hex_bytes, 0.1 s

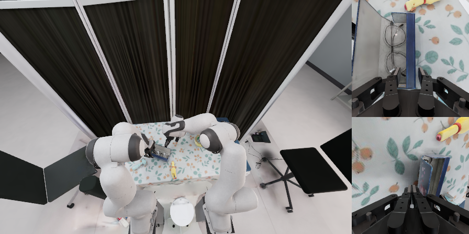R -105 1077 546, -35 87 -35, -26 -45 -85, 1. L -213 1091 480, 35 93 -13, -35 0 -94, 36. Camera 1133, -1 77 64, 100 2 0

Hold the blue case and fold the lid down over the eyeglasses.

806803804800800800FE98057FE7FA800800800946
